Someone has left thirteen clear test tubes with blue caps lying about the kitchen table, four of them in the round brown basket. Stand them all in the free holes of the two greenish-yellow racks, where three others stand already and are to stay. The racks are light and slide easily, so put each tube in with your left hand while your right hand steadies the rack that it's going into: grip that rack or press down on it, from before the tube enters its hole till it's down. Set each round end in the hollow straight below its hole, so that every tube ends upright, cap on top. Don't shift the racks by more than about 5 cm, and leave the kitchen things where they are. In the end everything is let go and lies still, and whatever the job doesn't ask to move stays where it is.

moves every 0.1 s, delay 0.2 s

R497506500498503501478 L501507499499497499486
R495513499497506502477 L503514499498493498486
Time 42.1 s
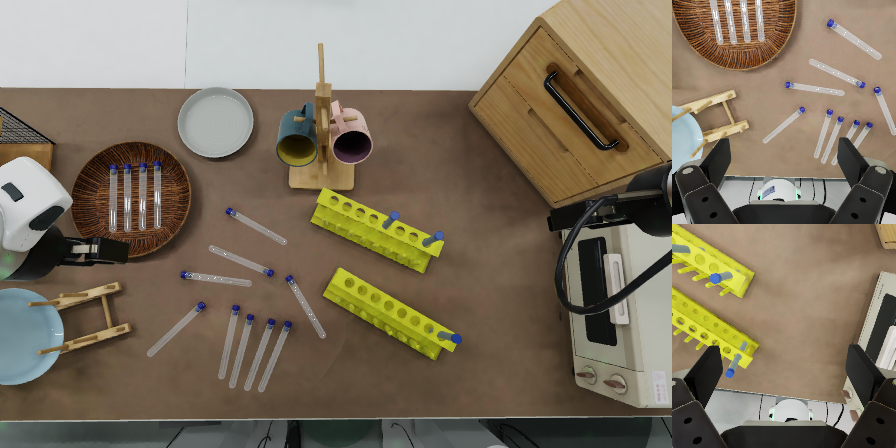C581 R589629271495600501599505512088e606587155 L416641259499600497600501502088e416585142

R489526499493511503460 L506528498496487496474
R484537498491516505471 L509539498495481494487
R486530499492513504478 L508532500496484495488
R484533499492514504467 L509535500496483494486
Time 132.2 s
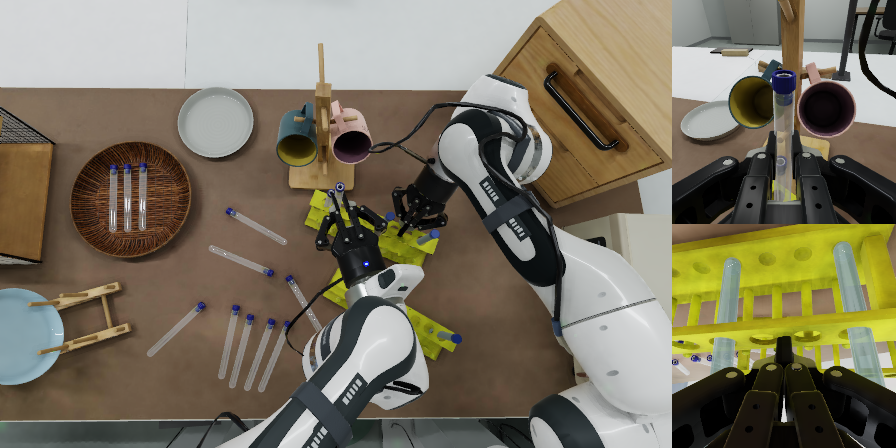C581 R540699276464573442585500447000e595627205 L506670292474529592596503526015e441596163

R500513501 L507502505505503499490
R501513501 L506501504504502499490
R501513501 L505503504503501499490
R501513501 L505503503503501499490
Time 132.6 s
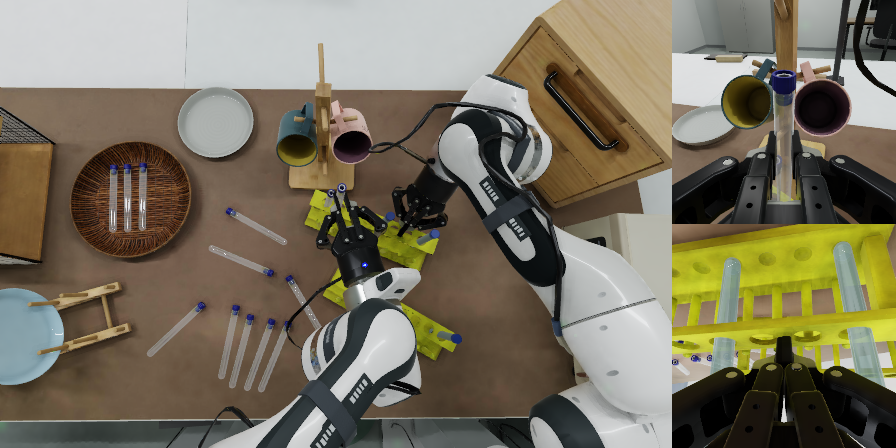C581 R540699276464573442585500447000e595627205 L506672292476526593597502524015e442596164

R501513501 L504502503503501499490
R501513501 L504500503503501499490
R501513501 L504498503503501499490
R501513501 L504495503503501499490
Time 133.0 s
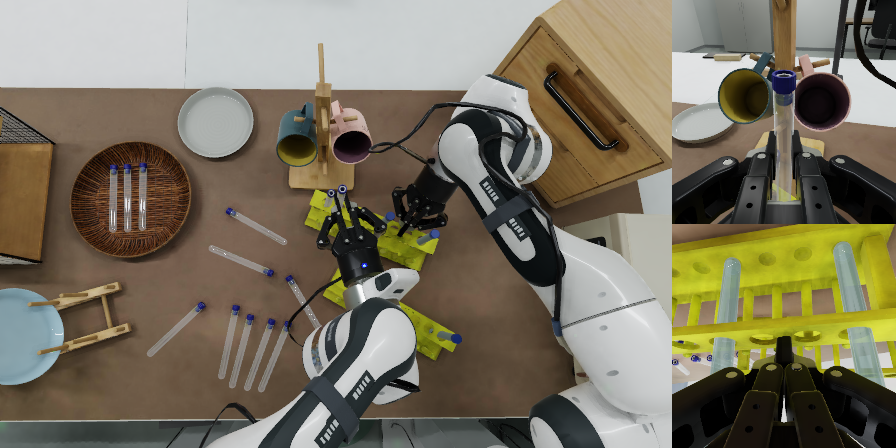C581 R540699276464573442585500447000e595627205 L506674292476526594597502524015e443597165

R500513501 L504494503503501499490
R501513501 L503494503503501499490
R501513501 L503494503503501499490
R501513501 L503495502
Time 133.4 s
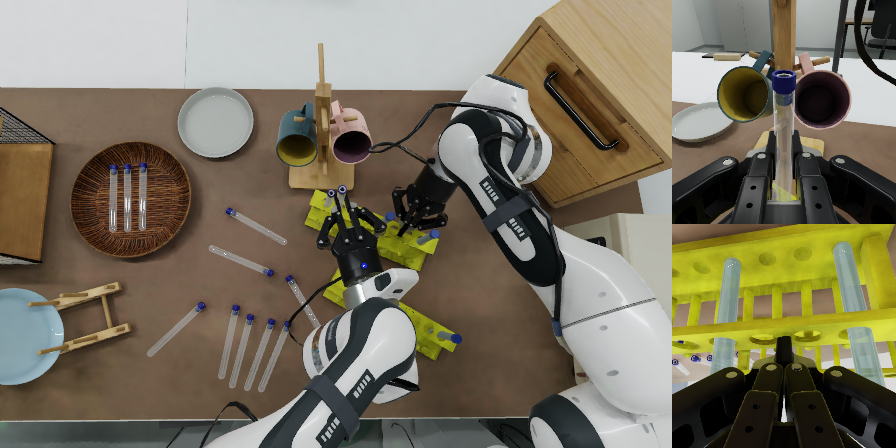C581 R540699276464573442585500447000e595627205 L507674292477526594597502524015e443597165

R500513501 L502497502
R501513501 L502498501
R501513501 L501498501
R501513501
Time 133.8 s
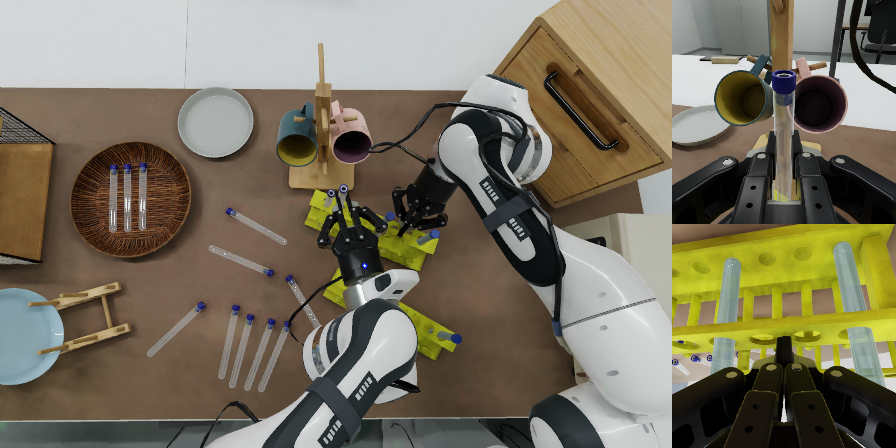C581 R540699276464573442585500447000e595627205 L507673293478524594597500523015e443597165

R501513501
R501513501
R501513501
R501513501
R501513501
R501513501
R501513501 L500503500
R501513501 L500506500501499501490
R501513501 L500508500
R500513501 L500510500
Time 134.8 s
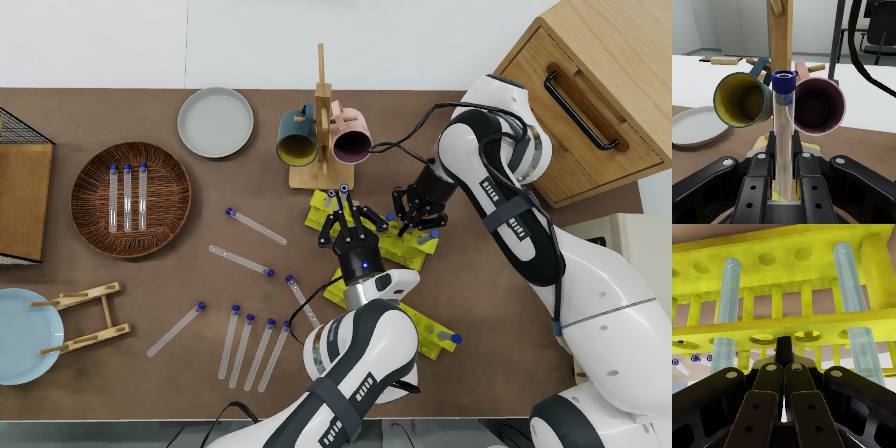C581 R540699276464573442585500447000e595627205 L507673293478524594597500523015e443597165

R501513501 L500512500
R501513501 L500512500
R501513501 L500512501
R501513501 L500513501
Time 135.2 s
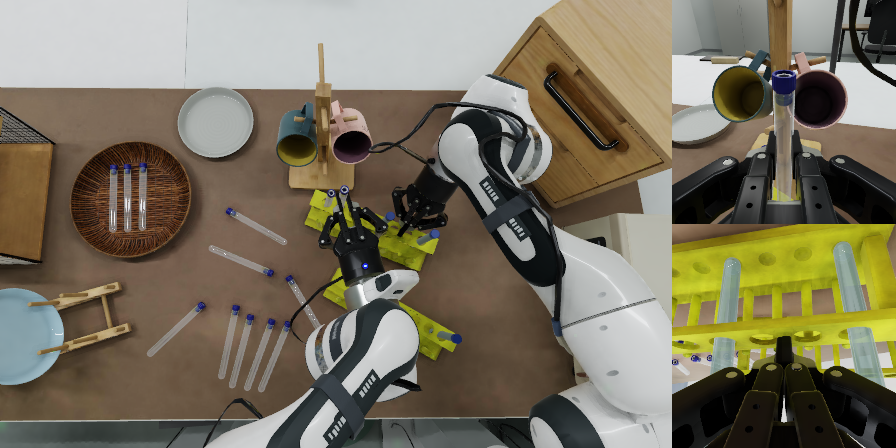C581 R540699276464573442585500447000e595627205 L508676293477524594597501523015e444598166

R501513501 L500514501
R501513501 L500516501
R500513501 L500519502
R501513501 L501521502502499500490
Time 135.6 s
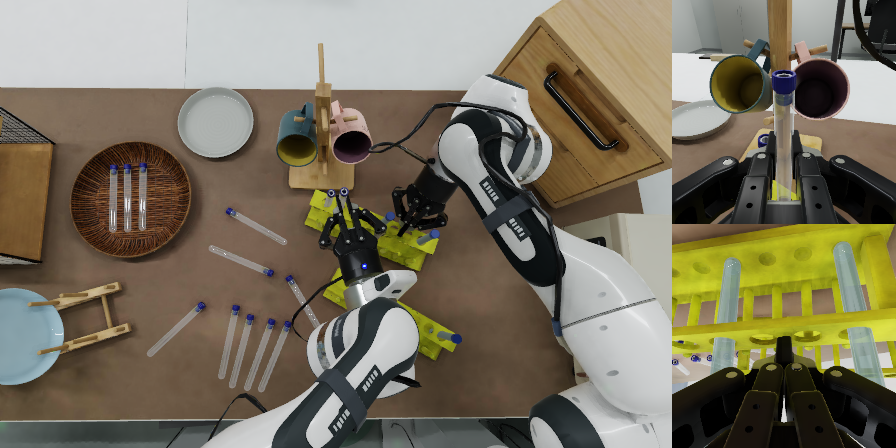C581 R540699276464573442585500447000e595627205 L508680293477524594597501523015e446600168

R501513501 L501522502
R501513501 L501522502
R500513501 L501522502
R500513501 L501521503
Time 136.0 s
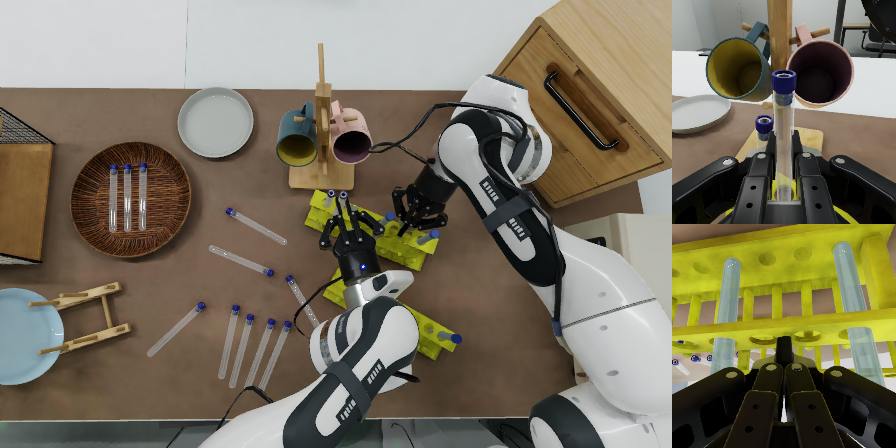C581 R540699276464573442585500447000e595627205 L508687293477523595597501523015e447602170

R501513501 L501514502
R501513501 L501513502
R501513501 L500511501
R501513501 L500510500
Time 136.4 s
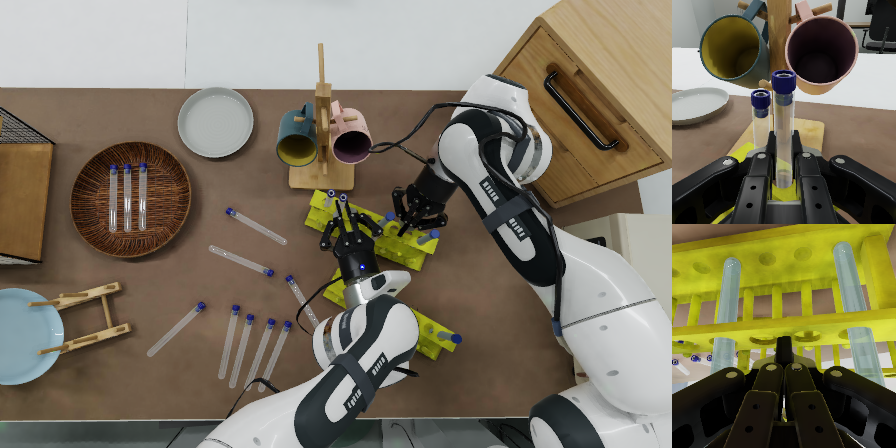C581 R540699276464573442585500447000e595627205 L508692293477523595597501523015e449604172

R500513501 L499510500500499499490
R501513501 L499510499
R501513501 L499509499
R501513501 L499509499499500500490
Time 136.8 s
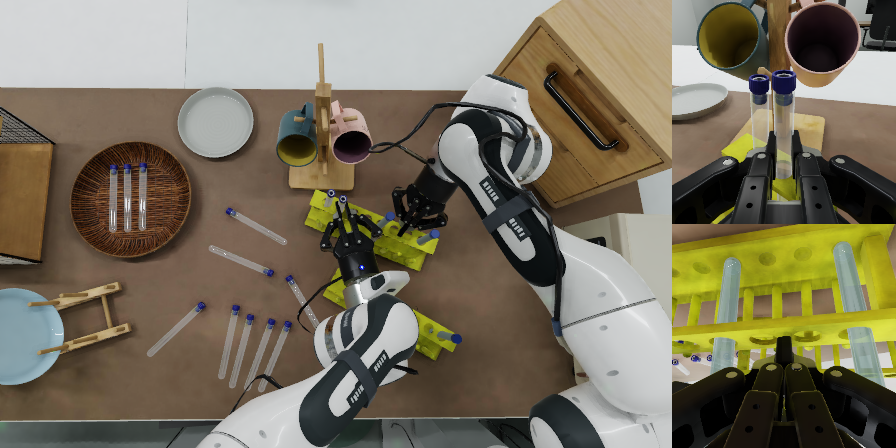C581 R540699276464573442585500447000e595627205 L508695293477523594597501524015e450605173

R501513501 L498509499
R501513501 L499506499
R501513501 L499505499
R501513501 L499505499
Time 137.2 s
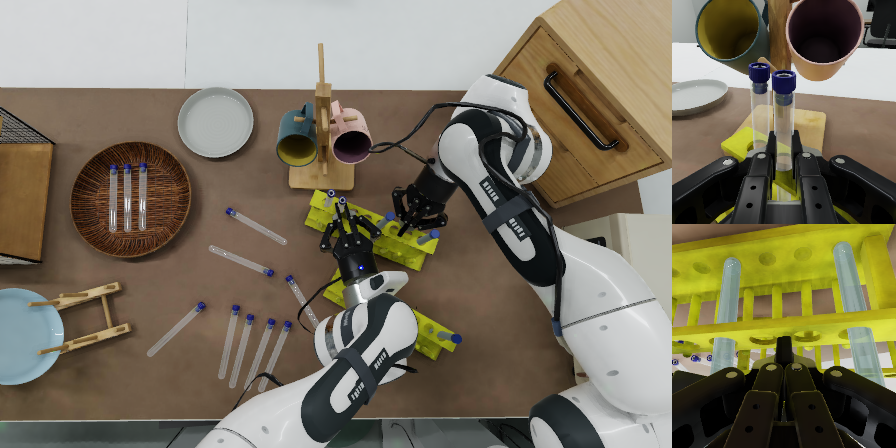C581 R540699276464573442585500447000e595627205 L508697293477524594597501524015e451606173

R501513501 L499505499
R501513501 L499505499
R501513501 L499505499
R501513501 L499505499
R501513501 L499505499
R500513500 L499504499
R500513500 L499504499
R501513500 L499504499
R501513501 L499504499
R501513501 L499504499
R501513501 L499504499499500500514
R501513501 L499504499499500500508
R501513501 L500501496499500500508
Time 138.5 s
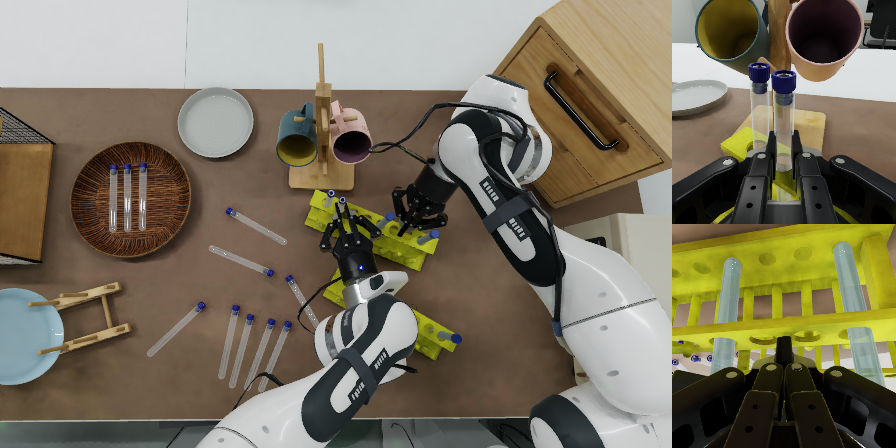C581 R540699276464573442585500447000e595627205 L508697293477523594597501524015e451606174

R500513500 L501495493
R501513500 L503485489
R501513501 L504481485
R501513501 L501477479
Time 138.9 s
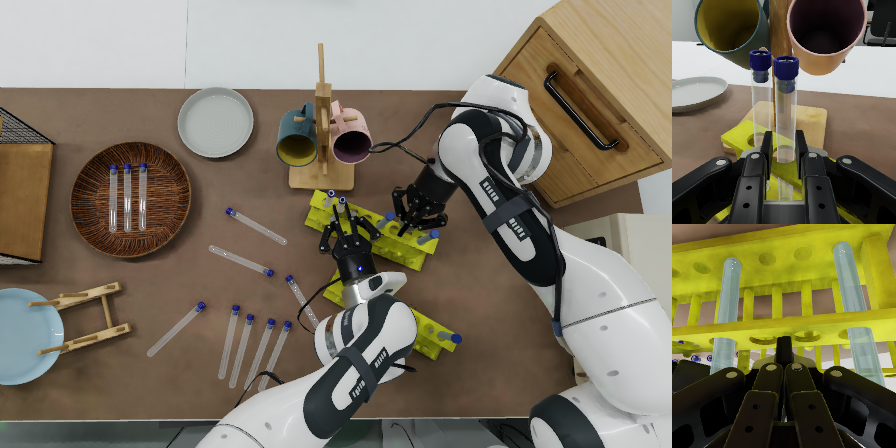C581 R540699276464573442585500447000e595627205 L507699293477524594597501524022e451606174

R501513501 L497472475
R501513501 L481468477
R501513501 L465465480
R501513501 L464467485
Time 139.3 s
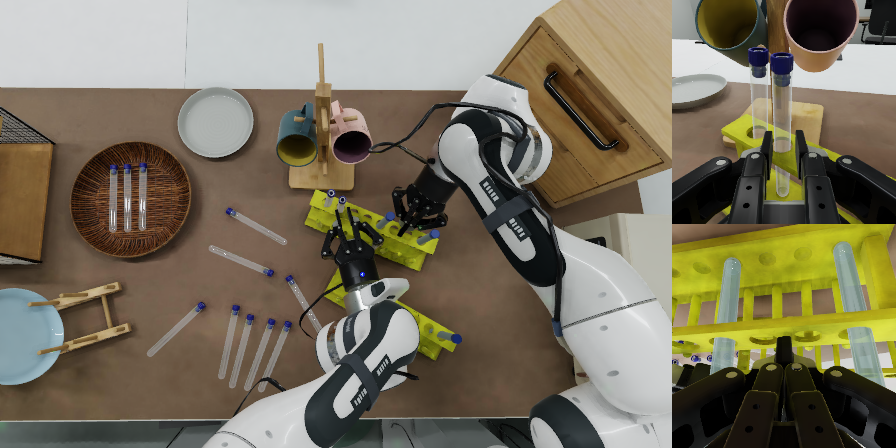C581 R540699276464573442585500447000e595627205 L508698289478525594597501523023e450604172

R501513501 L457471492498498500500
R501513501 L453475497495498500500
R501513501 L452479501493498500500
R501513500 L448482504490497501500
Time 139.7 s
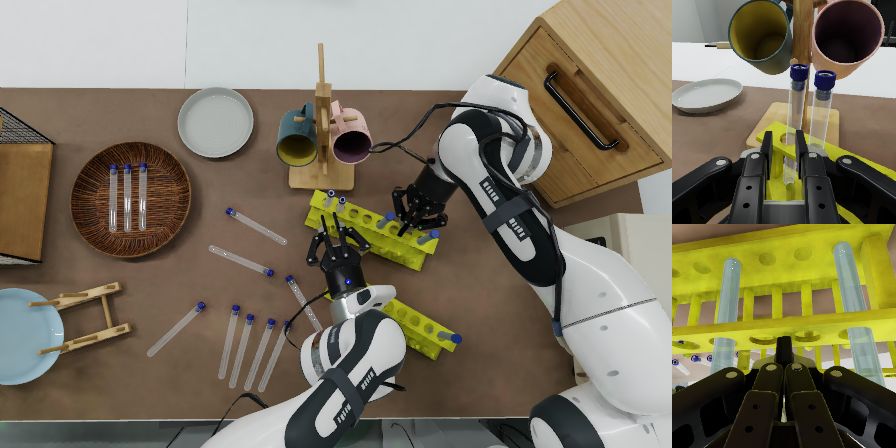C581 R540699276464573442585500447000e595627205 L498695286476525594597502525023e445600168

R501513501 L448483505486497502500
R501513501 L451484505485497503500
R501513501 L453484506484497503500
R501513501 L453485507484497502500
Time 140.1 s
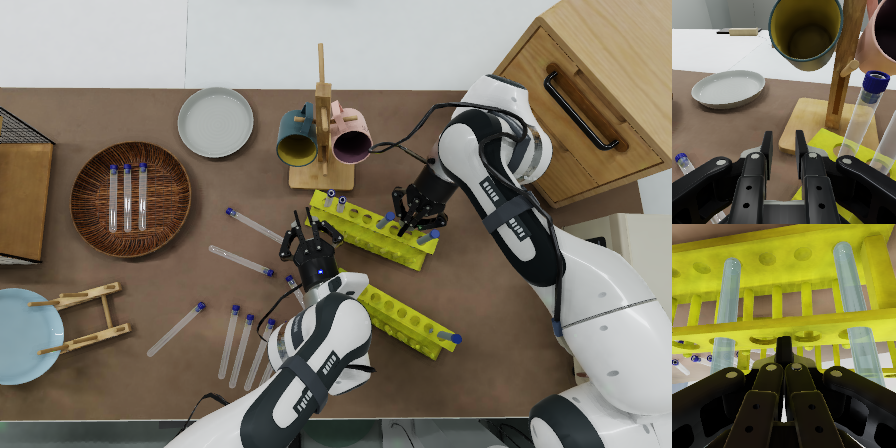C581 R540699276464573442585500447000e595627205 L483695289471536589596505529023e439596166

R501513501 L456487507484497502500
R501513501 L456488508484497501500
R501513501 L456488509484498501500
R500513501 L459488510485499500500
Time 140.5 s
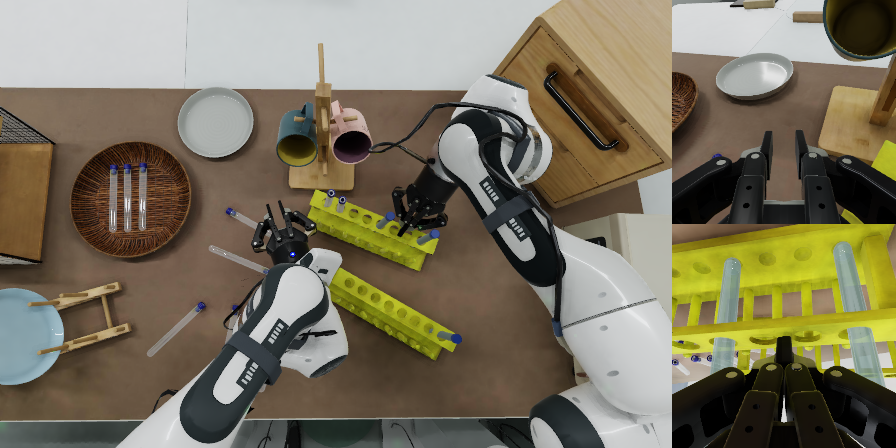C581 R540699276464573442585500447000e595627205 L469697292466549580594511533023e433594166

R501513501 L460488513485499499500
R501513501 L460488515485499499500
R501513501 L462488516486500498500
R501513501 L462489517486501498500
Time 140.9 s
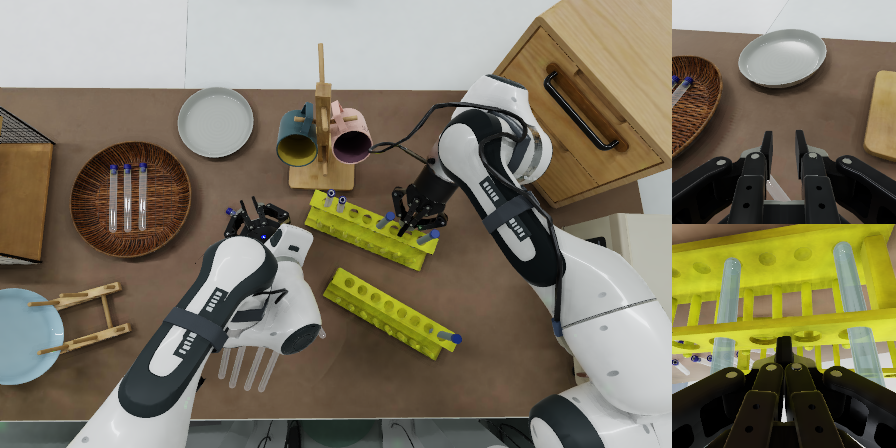C581 R540699276464573442585500447000e595627205 L454699295462561569592516536023e429594167

R501513501 L462491518486501497500
R501513501 L464492519487501497500
R501513501 L464494521487501496500
R501513501 L464496522486502496500
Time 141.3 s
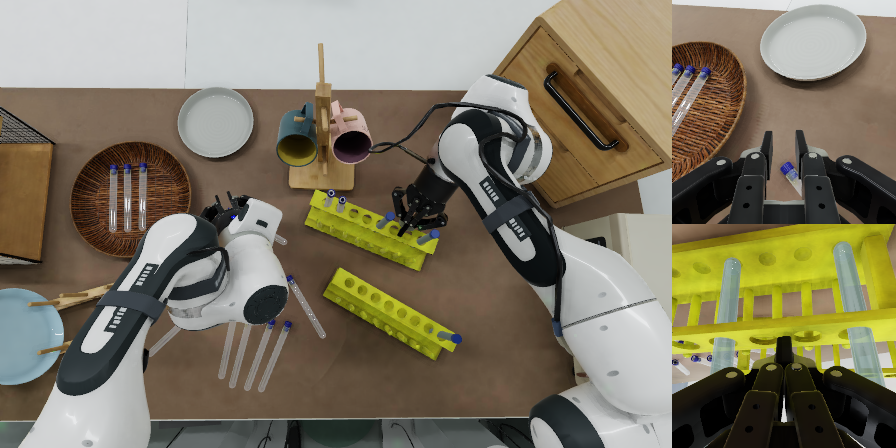C581 R540699276464573442585500447000e595627205 L441701297461572558591519537023e425594169

R501513500 L469496521488503496500
R501513501 L468496523487503495505
R501513501 L468497523487503494505
R501513501 L475494521489503495500
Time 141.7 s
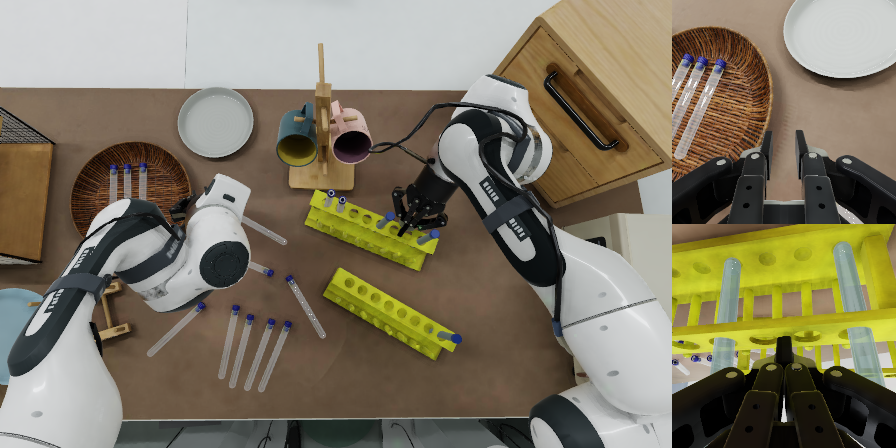C581 R540699276464573442585500447000e595627205 L428704300463581545591521537023e422596172

R501513501 L472495521487504495500
R501513501 L470496520485504494500
R501513501 L479493517488504495500
R501513501 L476494518488504494500
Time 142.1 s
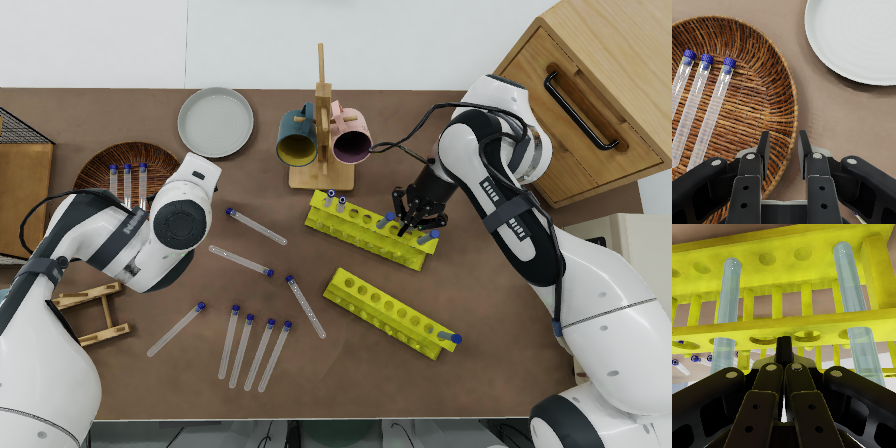C581 R540699276464573442585500447000e595627205 L418707304468589533592520534028e418598177

R501513501 L475495517486505493500
R501513501 L472496516483506491500
R501513501 L470497518482506490500
R501513501 L472497518482507489500
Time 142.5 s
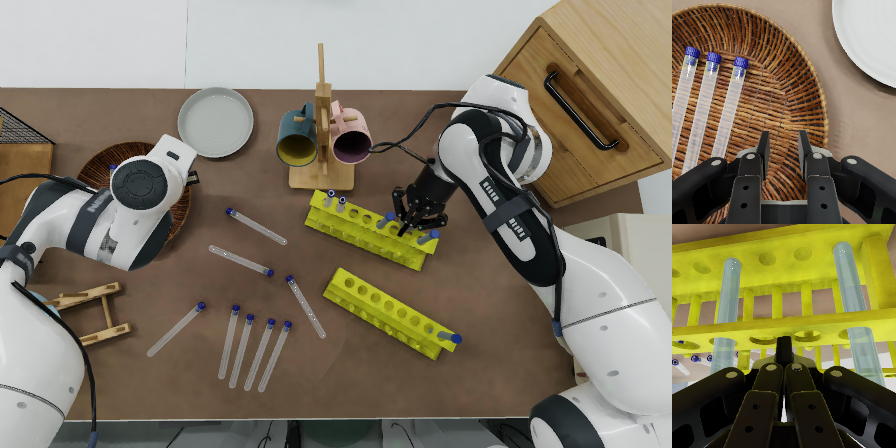C581 R540699276464573442585500447000e595627205 L408710306474594520593519531028e414603183

R501513501 L476497519482508488500
R501513501 L481496518483510487500
R501513501 L485495518484511486500
R501513501 L491492517489509488500
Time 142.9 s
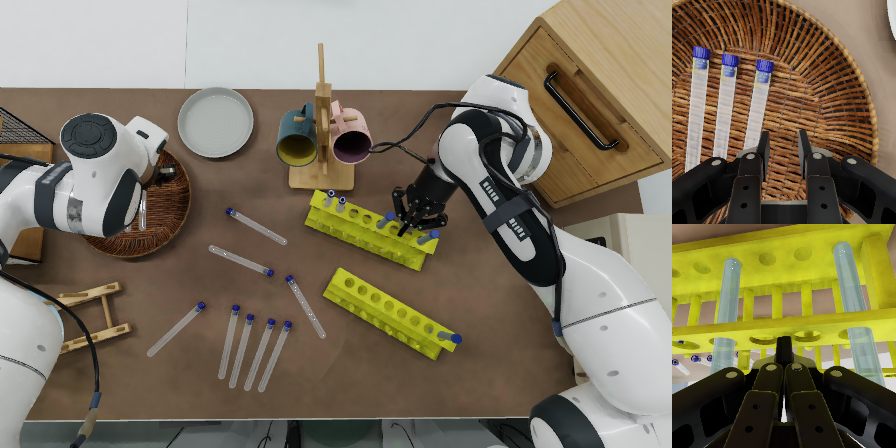C581 R540699276464573442585500447000e595627205 L398714307483598502595516525028e408610191

R501513501 L494490517490510488500
R501513501 L496489515490510489500
R501513500 L497487513491510489500
R501513501 L499486514494508491500
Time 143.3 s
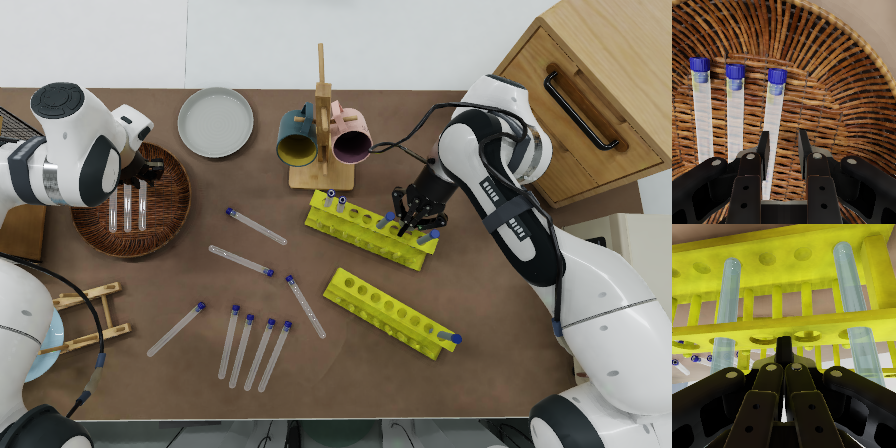C581 R540699276464573442585500447000e595627205 L394716308491599488598511518028e404620199

R501513501 L498486513495508491500
R501513501 L498486512495508490500
R501513501 L498485511496508490500
R501513501 L497485511497507491500
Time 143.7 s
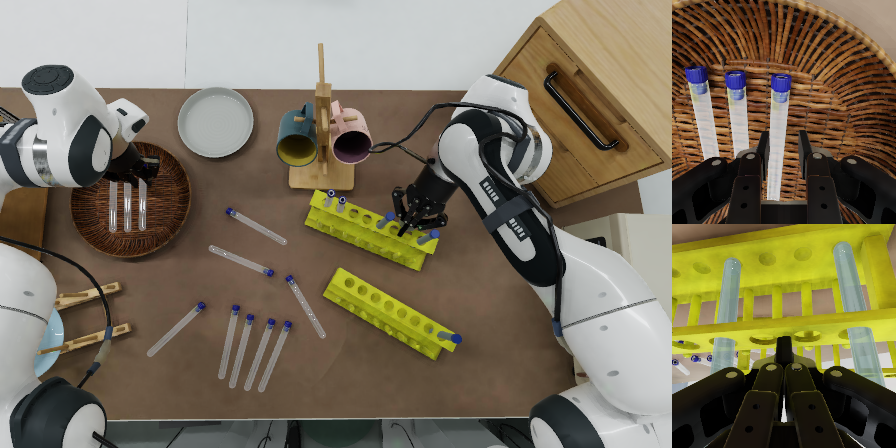C581 R540699276464573442585500447000e595627205 L392718308495598480599508513028e403629204

R501513501 L497485511499507492500
R501513500 L500484510500506493500
R501513501 L502483509501505493500
R501513501 L504482508502505494500
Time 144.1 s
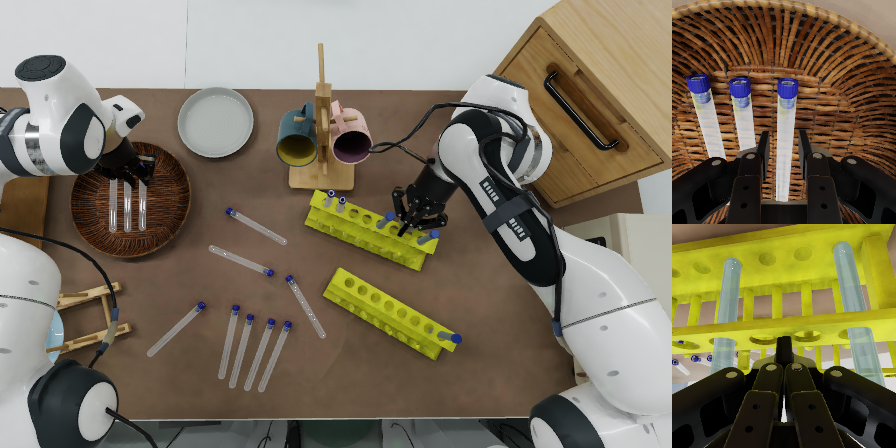C581 R540699276464573442585500447000e595627205 L390719309497597476599505510028e402636207

R501513501 L504481507502504494500
R501513501 L504480506502504495500
R501513501 L504480506502504495500
R501513501 L503483505502504496500
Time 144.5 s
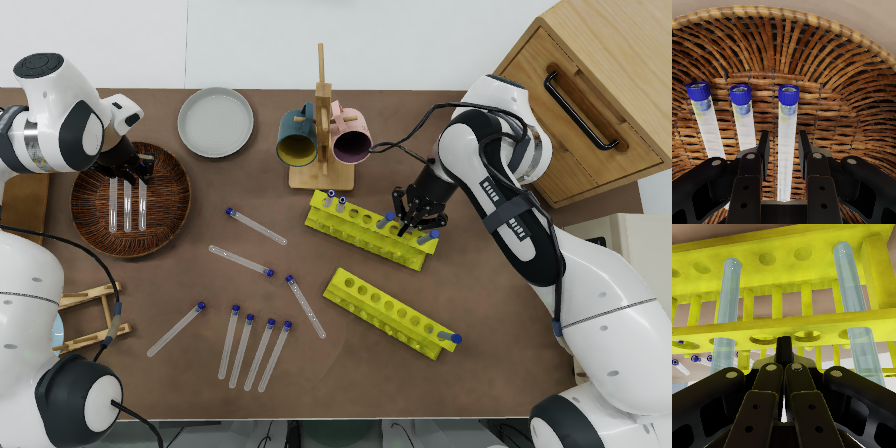C581 R540699276464573442585500447000e595627205 L390718310499597475599504509028e402638208

R501513500 L501489503502503497500
R501513501 L500496501
R501513501
R501513500
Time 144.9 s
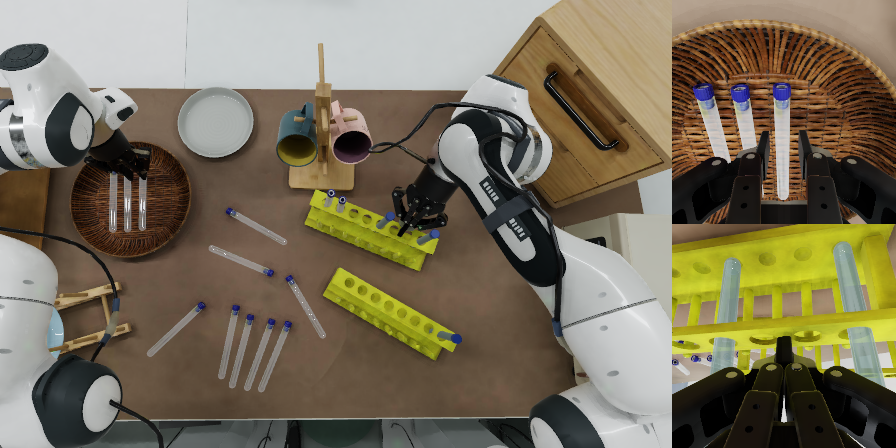C581 R540699276464573442585500447000e595627205 L391714312502597478600500506028e401639208

R501513501 L501501498
R501513501 L501501498
R501513501
R501513501
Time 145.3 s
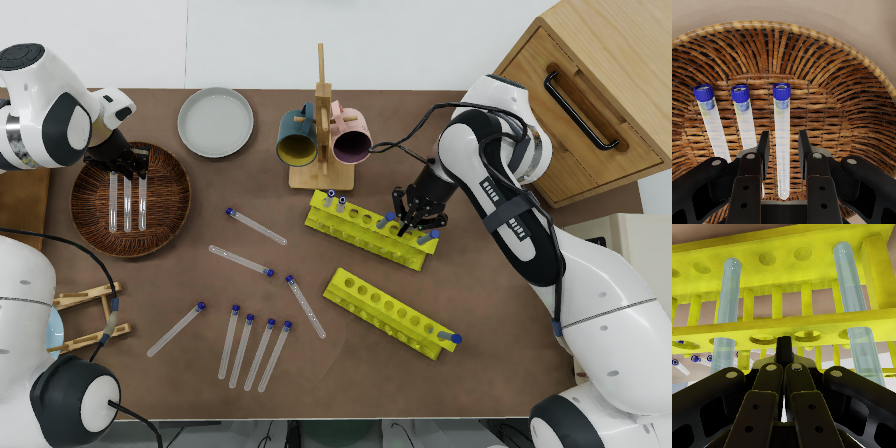C581 R540699276464573442585500447000e595627205 L391714311502597478600499506028e401638208

R501513501
R501513501
R501513501 L499498501
R501513501 L499498501
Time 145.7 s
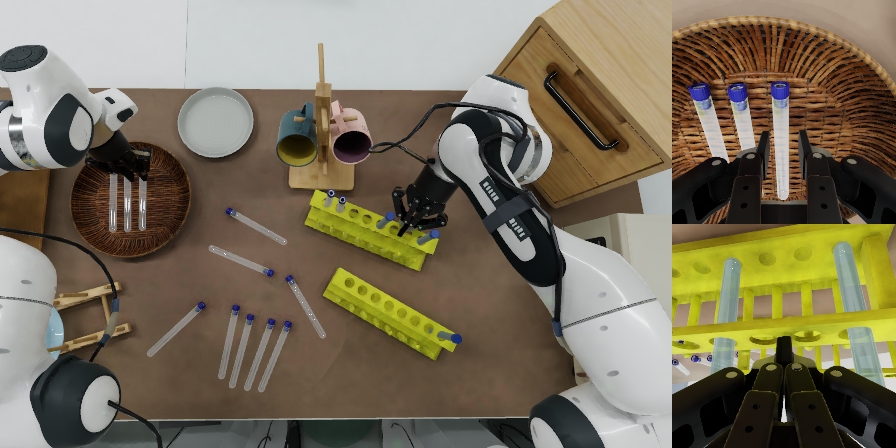C581 R540699276464573442585500447000e595627205 L391715311502597477600499505028e401638208

R501513501 L499499501
R501513501
R501513500
R501513500
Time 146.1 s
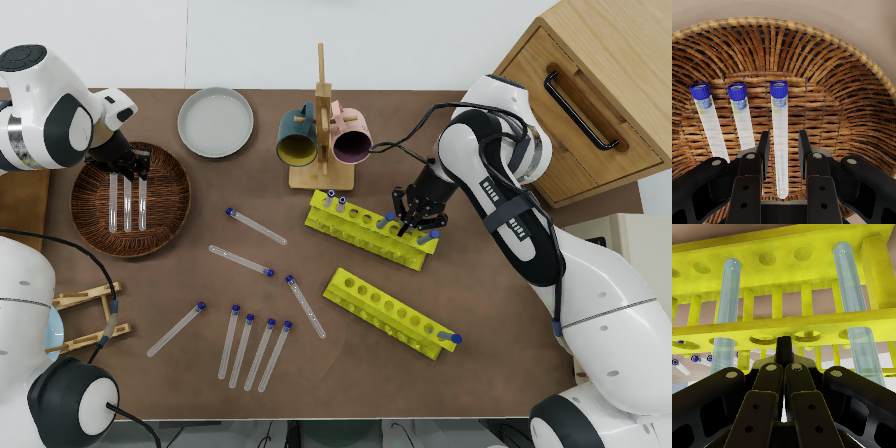C581 R540699276464573442585500447000e595627205 L391714311502597478600499505028e401637208

R501513501
R501513501
R501513501
R501513501 L499506500
R501513501 L498512500
R501513501 L498518500
R501513501 L498520500
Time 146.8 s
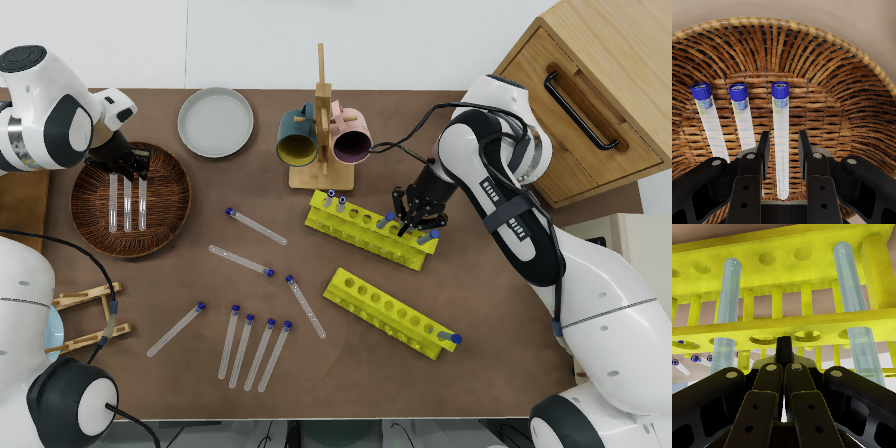C581 R540699276464573442585500447000e595627205 L391715311502597478600500506028e401637208

R501513501 L499519500
R501513501 L499516501
R501513501 L500514502
R501513501 L500512502
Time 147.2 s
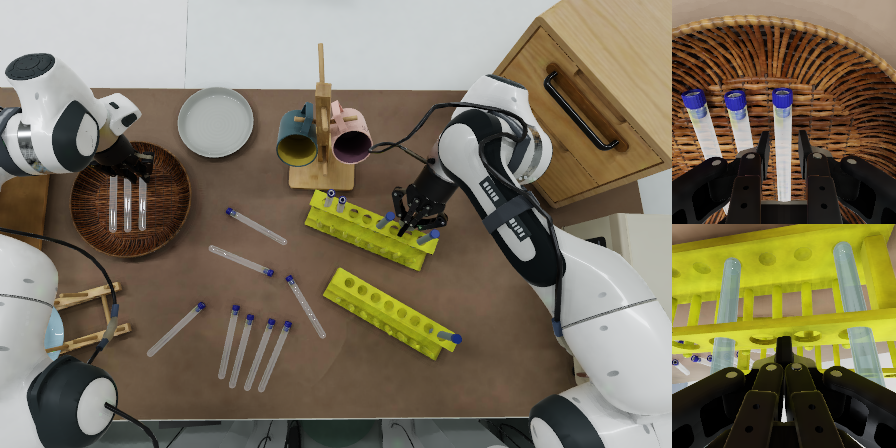C581 R540699276464573442585500447000e595627205 L391720311501597477600500506028e401637208

R501513501 L500511503
R501513501 L500510503
R501513501 L499508503500500500473
R501513501 L499506503500500500473
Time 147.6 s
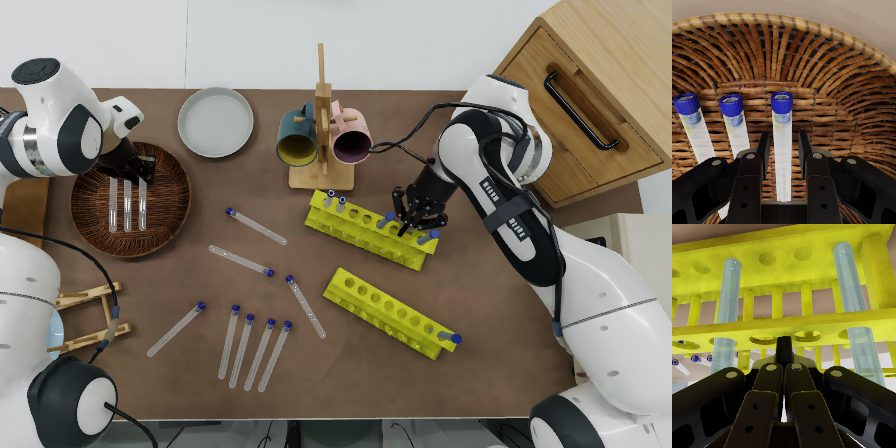C581 R540699276464573442585500447000e595627205 L391722310501597477600500506028e401637208

R501513501 L499505503500500500475
R501513501 L500505503500500500486
R501513501 L501495503500500500486
R501513501 L502484504500500500486
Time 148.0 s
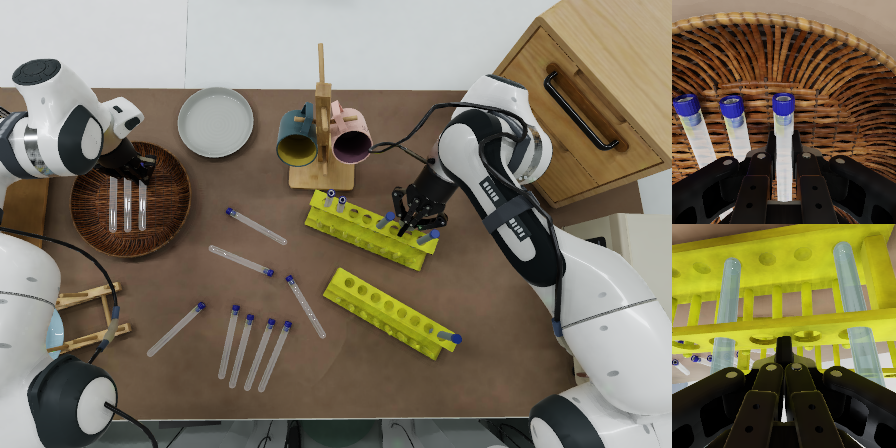C581 R540699276464573442585500447000e595627205 L390722310501597477600500506015e401637208

R501513501 L505468503
R501513501 L509453501
R501513501 L520439495502497500490
R501513501 L530430491504494501490
R501513501 L542428484507491502490
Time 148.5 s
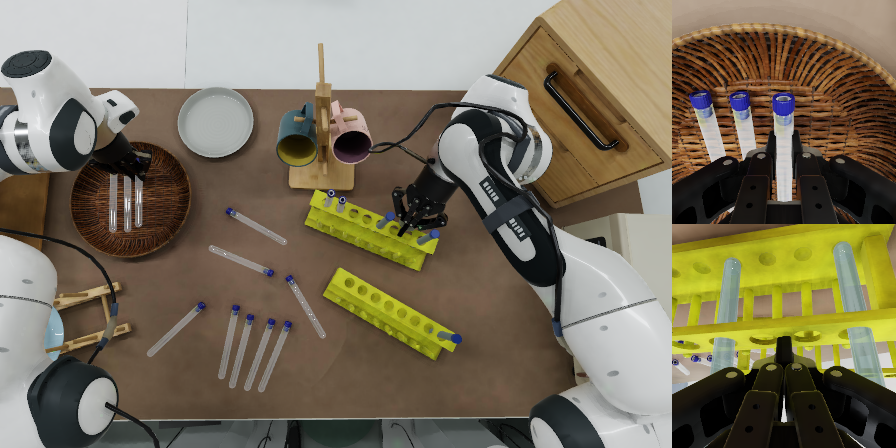C581 R540699276464573442585500447000e595627205 L391713312501598480600500507015e402634206

R501513501 L550430477510489504490
R501513501 L557438472512488505490
R501513501 L560445467513488506490
R501513501 L555457465511489506490
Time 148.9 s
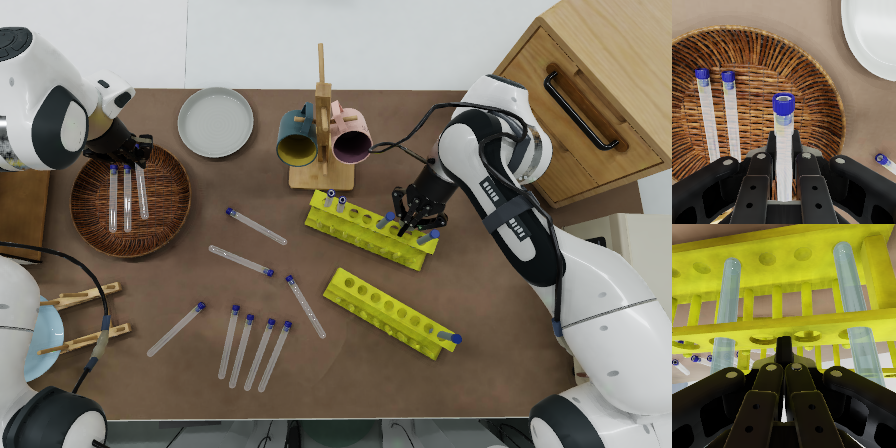C581 R540699276464573442585500447000e595627205 L404693313500600491599502517015e406620199

R501513501 L549466466510491506490
R501513501 L542473469510492506490
R501513501 L528483476507494505490
R501513501 L526484478508495505490
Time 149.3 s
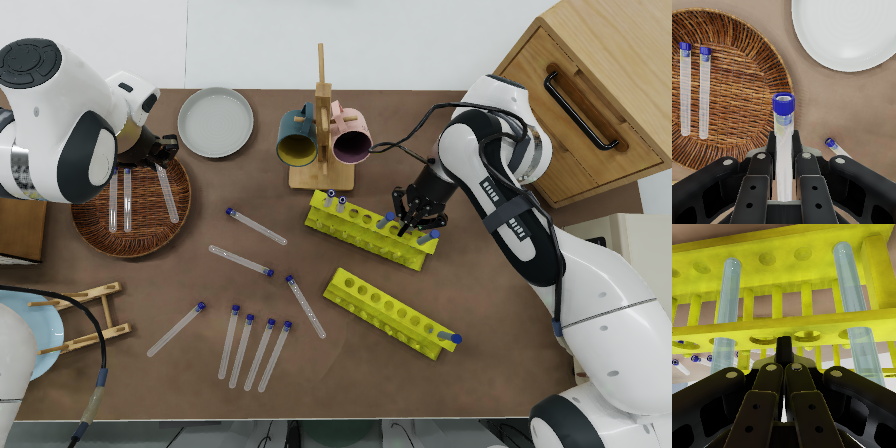C581 R540699276464573442585500447000e595627205 L421681307496600502596503527015e412605186

R501513501 L529483481508496506490
R501513501 L535481482510495506490
R501513500 L529483484508497506490
R501513500 L531482484508497506490
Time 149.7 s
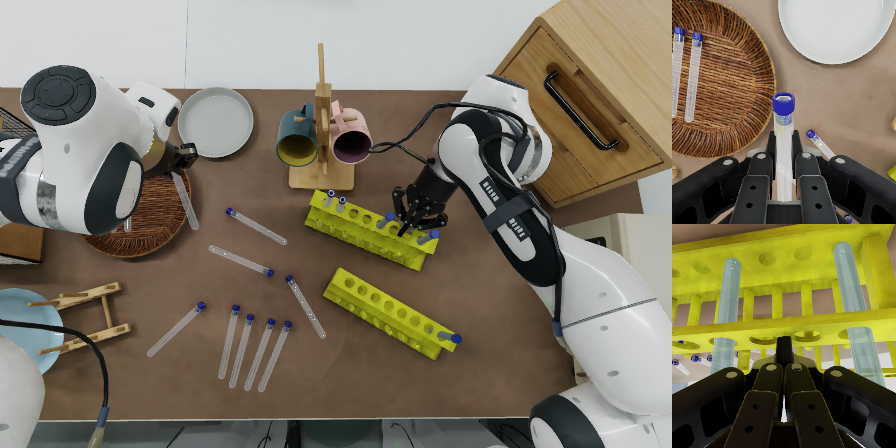C581 R540699276464573442585500447000e595627205 L430677303492599509594505533015e416599178

R501513501 L532482484509497506490
R501513501 L537480485511496507490
R501513501 L530484487509497506490
R501513501 L532484486509498506490
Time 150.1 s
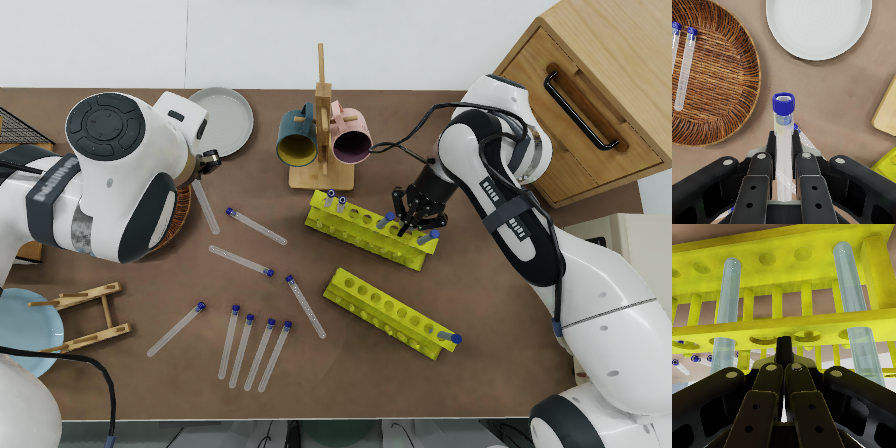C581 R540699276464573442585500447000e595627205 L440672300487598517593506537015e419595172

R501513501 L533484486510498506490
R501513501 L538483486511497506490
R501513501 L530486488508498505490
R501513501 L532486488509498505490
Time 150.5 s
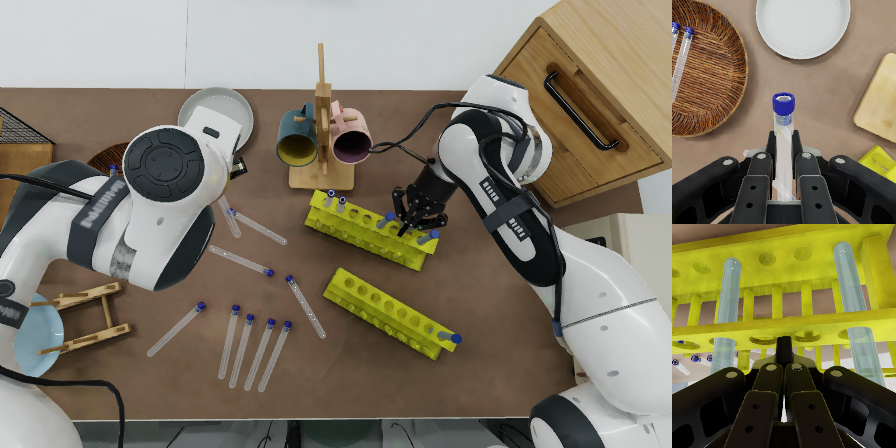C581 R540699276464573442585500447000e595627205 L451669296482595525591507540015e423593168

R501513501 L532485489511498506490
R501513501 L535485490512498507490
R501513501 L541485488513499507490
R501513501 L544485487513500507490
